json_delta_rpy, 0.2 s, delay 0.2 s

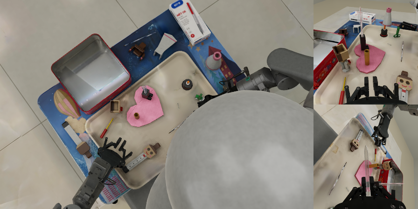R 157 -111 146, 16 85 -50, 55 34 76, 7. L 227 120 67, 38 -86 -35, -91 -41 0, 9. Camera 107 74 1241, 13 -9 -99, -59 -81 0

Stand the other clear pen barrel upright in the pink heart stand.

{"right": {"position": {"x": 9.8, "y": 13.2, "z": 0.6}, "rotation": {"roll": -2.4, "pitch": -7.6, "yaw": 2.6}, "grip": 0.03}, "left": {"grip": 0.12}}
